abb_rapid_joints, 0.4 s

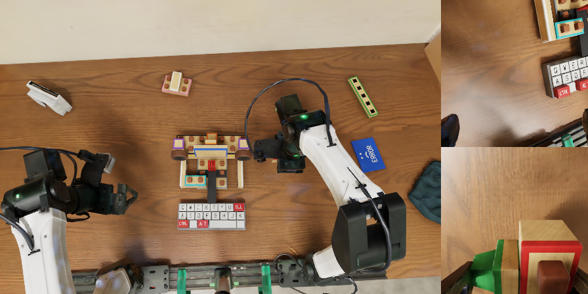R joints 12 97 73 -63 0 -76, 304 -189 109, 2 1 -100, 100 -4 2, 64. L joints 19 66 63 -78 26 29, 207 250 201, 27 -35 -90, -22 -93 30, 92. Camera 48 -5 911, 35 0 -94, -4 -100 -1
T_ROB_R: MoveAbsJ [11.7,97.4,72.7,-63.5,-0.3,-76.3], vmax, fine, tool0;
T_ROB_R: g_MoveTo 63.5;
T_ROB_L: MoveAbsJ [19.1,65.9,63.2,-78.3,25.7,29.4], vmax, fine, tool0;
T_ROB_L: g_MoveTo 92.3;

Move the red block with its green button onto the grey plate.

T_ROB_R: MoveAbsJ [22.2,88.1,66.5,-64.2,-0.4,-64.6], vmax, fine, tool0;
T_ROB_R: g_MoveTo 23.2;
T_ROB_L: g_MoveTo 92.4;
